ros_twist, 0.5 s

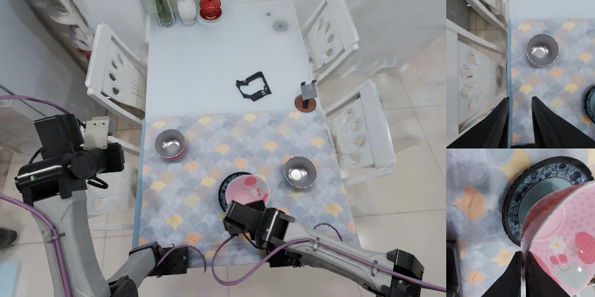R 116 -93 116, 26 1 -97, 95 19 26, 4. L 282 279 317, 48 1 -88, 1 -100 0, 22. Camera 55 -5 885, 36 -1 -93, -7 -100 -2

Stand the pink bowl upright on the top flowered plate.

right_twist: {linear: {x: -0.001, y: 0.000, z: 0.001}, angular: {x: 0.00, y: 0.00, z: -0.01}}
right_gripper: {position: 0.000}
left_twist: {linear: {x: 0.000, y: 0.000, z: 0.000}, angular: {x: 0.00, y: 0.00, z: 0.00}}
left_gripper: {position: 0.022}
